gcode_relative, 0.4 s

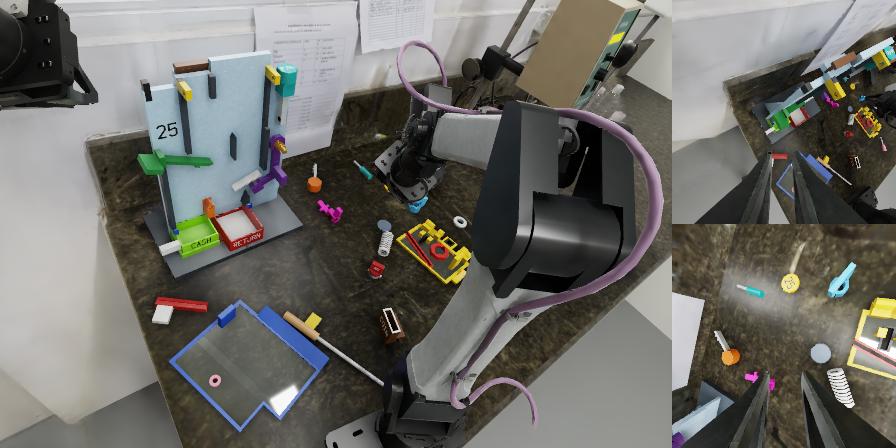R 378 -409 118, 47 -20 -86, -81 -47 -33, 26. L 384 57 341, 46 -43 -78, -32 -90 30, 17. Camera -34 6 597, 54 -41 -74, -41 -89 20

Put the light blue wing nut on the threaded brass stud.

T1 G91 G1 X1.8 Y-34.4 Z-8.8 A6.3 B8.6 C-11.2 S27.0
T2 G91 G1 X0.0 Y0.0 Z0.0 A0.0 B0.0 C0.0 S16.2
